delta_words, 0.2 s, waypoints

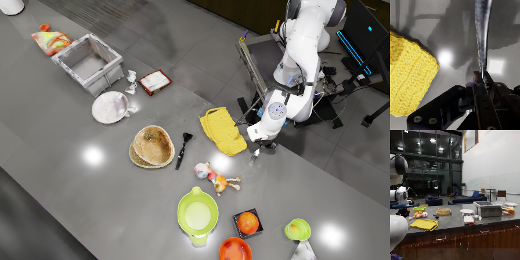R 307 1143 491, 4 100 1, 86 -3 -51, 7. Camera 1235, -1 89 45, 100 2 0

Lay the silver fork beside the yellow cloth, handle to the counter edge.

R right 4 down 52 near 17 cw 4 tipleft 2 close 7
